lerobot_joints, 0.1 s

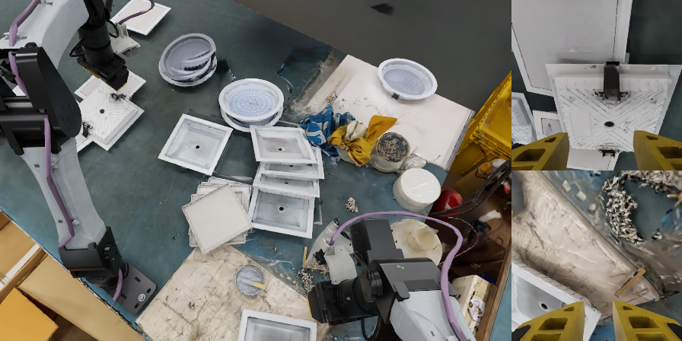R joints 38 100 66 -59 -22 -7, 192 -83 63, -26 26 -93, 64 -67 -37, 19. L joints 37 124 115 -74 -15 34, 328 614 121, -7 27 -96, 6 -96 -27, 43. Camera 95 1 689, 37 26 -89, 57 -82 0
{"right_j1.pos": 37.9, "right_j2.pos": 99.7, "right_j3.pos": 66.2, "right_j4.pos": -59.3, "right_j5.pos": -21.7, "right_j6.pos": -6.6, "right_grip.pos": 20, "left_j1.pos": 37.5, "left_j2.pos": 124.1, "left_j3.pos": 115.0, "left_j4.pos": -74.4, "left_j5.pos": -14.8, "left_j6.pos": 34.4, "left_grip.pos": 45}

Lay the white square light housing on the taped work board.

{"right_j1.pos": 39.4, "right_j2.pos": 101.4, "right_j3.pos": 69.5, "right_j4.pos": -63.7, "right_j5.pos": -15.7, "right_j6.pos": 8.2, "right_grip.pos": 20, "left_j1.pos": 37.5, "left_j2.pos": 124.1, "left_j3.pos": 115.0, "left_j4.pos": -74.4, "left_j5.pos": -14.8, "left_j6.pos": 34.4, "left_grip.pos": 45}
